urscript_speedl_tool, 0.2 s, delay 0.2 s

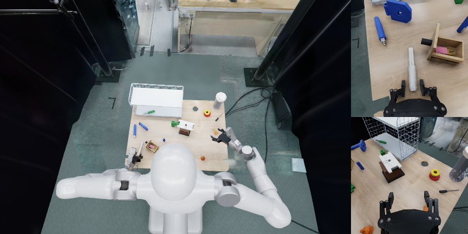R 282 1228 378, -60 47 64, 73 0 69, 71. L -300 1395 261, 19 70 69, 97 0 -26, 34. Camera 1415, -1 92 38, 100 1 0

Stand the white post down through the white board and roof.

speedl(in_tool([0.000, 0.000, 0.000, 0.00, 0.00, 0.00]), a=5) # right
rq_move(0) # right
speedl(in_tool([0.001, 0.003, 0.001, -0.02, 0.00, 0.02]), a=5) # left
rq_move(255) # left
